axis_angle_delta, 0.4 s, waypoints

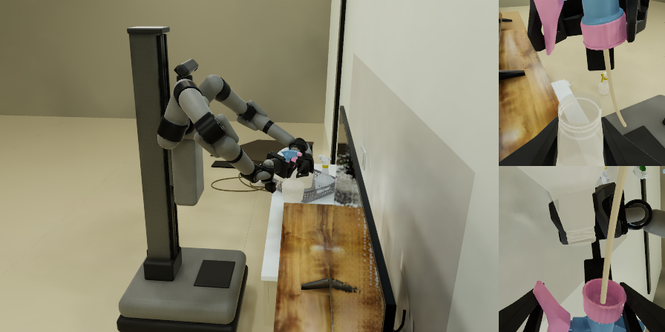R 431 15 291, 55 83 -13, -80 56 19, 62. L 448 53 227, -41 -88 -22, -91 42 2, 34. Base. Camera 453 -1679 892, -10 93 -34, 99 11 0

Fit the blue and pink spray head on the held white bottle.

right position: 1.4 1.2 2.0; rotation: -0.05 -0.80 0.60 11.1; gripper: 2.1
left position: 0.0 0.0 -0.1; rotation: 0.03 0.40 -0.92 0.4; gripper: 0.0
base: 0.0 0.0 -0.1
